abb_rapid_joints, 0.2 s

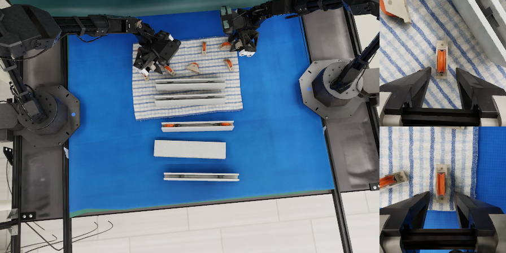R joints -41 9 41 39 27 -77, 198 -162 18, -1 41 -91, 100 3 1, 31. L joints 31 19 24 -34 44 95, 139 81 18, -27 -30 -91, -76 65 0, 32. Camera -284 25 959, 21 -1 -98, -10 -100 -1
T_ROB_R: MoveAbsJ [-41.3,8.7,40.9,39.2,27.1,-77.2], vmax, fine, tool0;
T_ROB_R: g_MoveTo 30.7;
T_ROB_L: MoveAbsJ [30.8,19.5,23.5,-34.1,44.2,95.3], vmax, fine, tool0;
T_ROB_L: g_MoveTo 32.3;

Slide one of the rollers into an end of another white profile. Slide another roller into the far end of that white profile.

T_ROB_R: MoveAbsJ [-41.3,9.7,40.4,38.9,27.1,-77.0], vmax, fine, tool0;
T_ROB_R: g_MoveTo 0.0;
T_ROB_L: MoveAbsJ [30.7,20.6,22.9,-33.9,43.8,95.1], vmax, fine, tool0;
T_ROB_L: g_MoveTo 0.0;
